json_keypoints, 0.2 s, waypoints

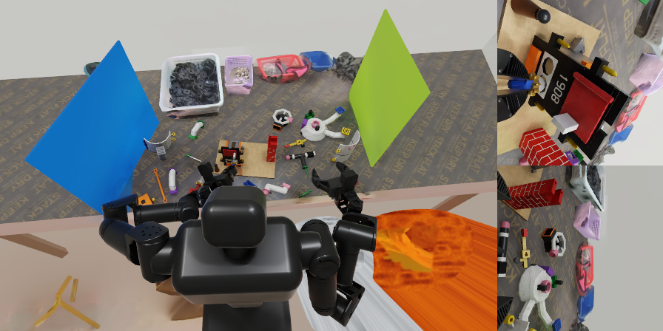R 368 -336 217, 93 25 -26, 26 -97 1, 94. L 448 34 61, 81 -38 -45, -13 -86 50, 11. Camera -167 -34 1178, 49 0 -87, -3 -100 -1
{"right": {"points": [256.0, -366.4, 248.0, 353.0, -281.2, 216.4, 382.8, -391.7, 217.2]}, "left": {"points": [351.3, 79.6, 115.1, 446.5, 20.9, 69.1, 450.3, 47.1, 53.8]}}

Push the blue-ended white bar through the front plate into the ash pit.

{"left": {"points": [356.2, 79.0, 115.1, 452.2, 25.0, 66.5, 454.6, 42.1, 56.5]}}
